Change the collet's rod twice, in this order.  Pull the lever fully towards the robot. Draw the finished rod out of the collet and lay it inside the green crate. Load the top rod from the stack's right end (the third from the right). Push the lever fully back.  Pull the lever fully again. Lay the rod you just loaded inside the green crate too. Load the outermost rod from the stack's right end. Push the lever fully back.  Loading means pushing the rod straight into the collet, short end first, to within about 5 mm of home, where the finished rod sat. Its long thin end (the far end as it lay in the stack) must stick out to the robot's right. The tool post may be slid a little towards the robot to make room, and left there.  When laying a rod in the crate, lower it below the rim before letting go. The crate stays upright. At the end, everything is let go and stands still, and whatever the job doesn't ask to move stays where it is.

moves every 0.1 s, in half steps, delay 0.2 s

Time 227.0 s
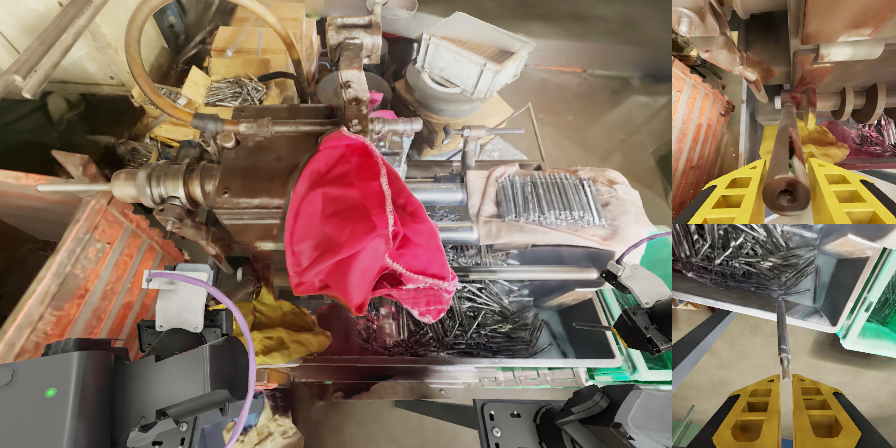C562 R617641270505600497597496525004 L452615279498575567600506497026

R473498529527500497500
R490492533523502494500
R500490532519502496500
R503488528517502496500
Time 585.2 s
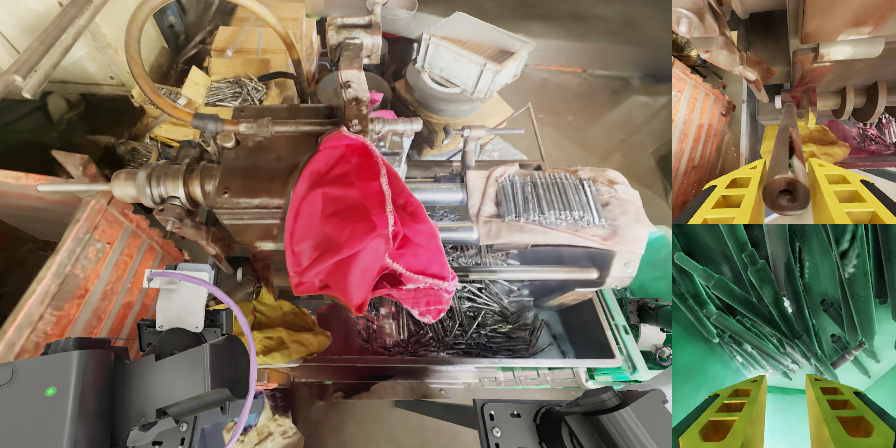C562 R693715302511591539401509507025 L452615279498575566600507496026

R468464513510496515500
R488456521511496509500
R495454524513496508500
R500452522511498505500
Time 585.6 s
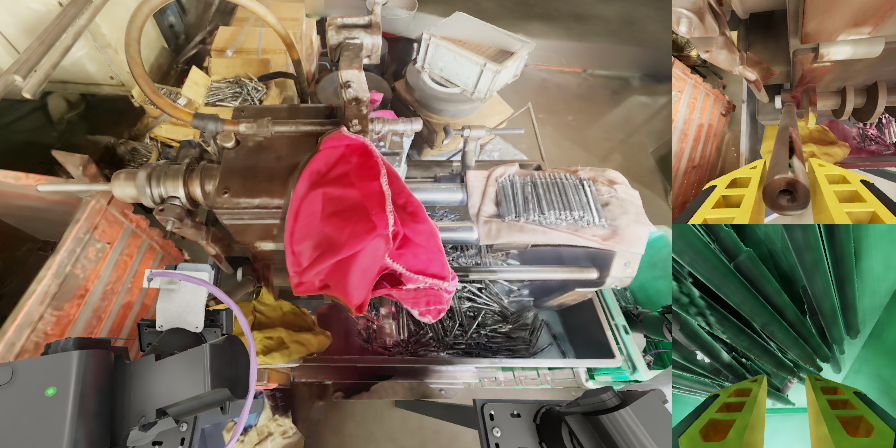C562 R682720298499593536400496506025 L452615279498575566600507496026

R502458522512498503500
R504464521512498503500
R508470521512498501500
R508474521510498501500
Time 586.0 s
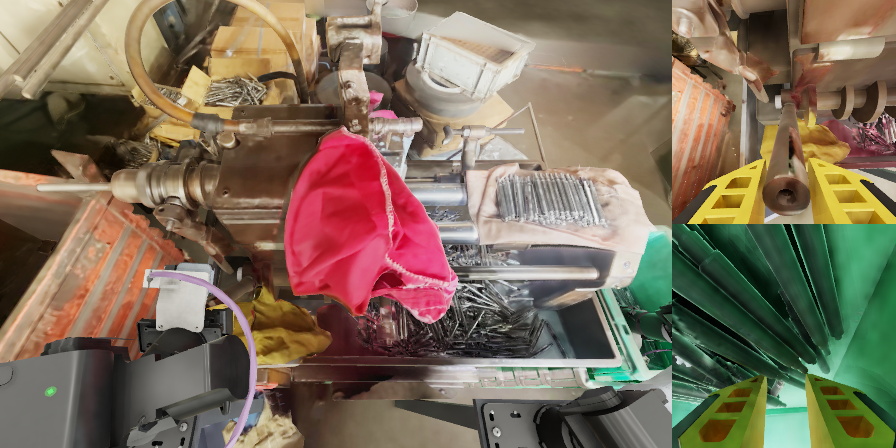C562 R680720298497593537400494506025 L452615279498575566600507496026

R508476519510498501500
R508476519510498501500
R506476519510498501500
R504476517510498501500
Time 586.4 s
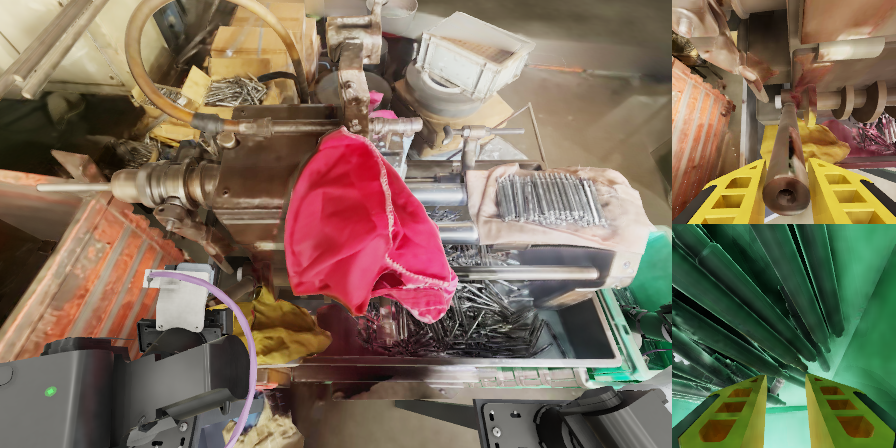C562 R681719299497593537400494505025 L452615279498575566600507496026

R504478517510498501500
R504478517510498501500
R504478517510498501500
R504478517510498501500
R504478517510498501500
R504478515508498501500
R507480511
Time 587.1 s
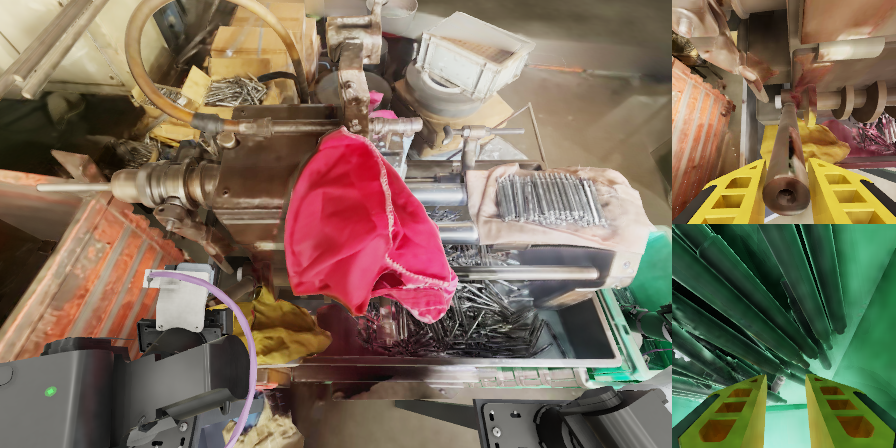C562 R680719299496592539400494505025 L452615279498575566600507496026

R507482509
R507482507
R508484505
R509484505
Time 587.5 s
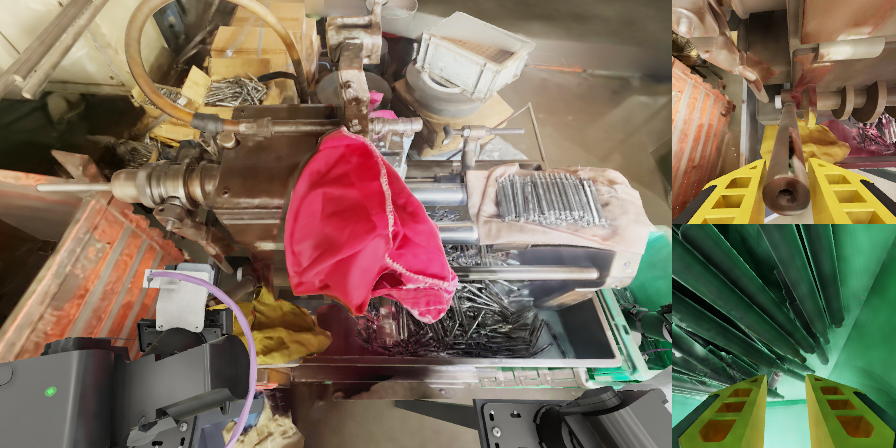C562 R680719300495591541400493505025 L452615279498575566600507496026

R509484505
R509484505
R509484505
R509484505
R509484505
R509484505
R508486505
R506490503
hold
R496502498
